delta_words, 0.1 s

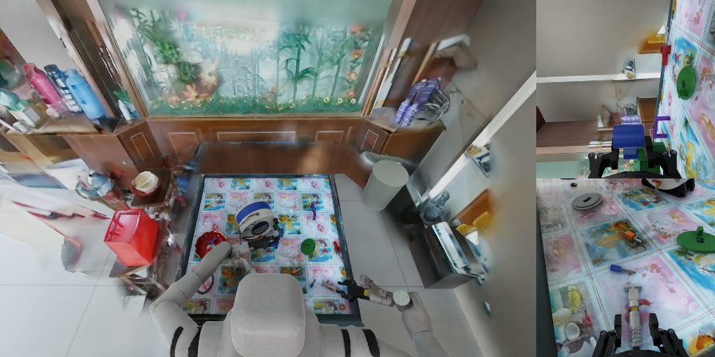R 343 1188 327, -80 49 34, 39 -1 92, 33. L 46 1102 520, 97 1 26, -1 100 0, 31. Camera 1237, 1 77 64, 100 -1 0

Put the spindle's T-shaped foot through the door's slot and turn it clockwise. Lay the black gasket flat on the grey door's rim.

R right 0 tipaway 0 close 1 L left 6 up 1 near 5 tipaway 0 open 1
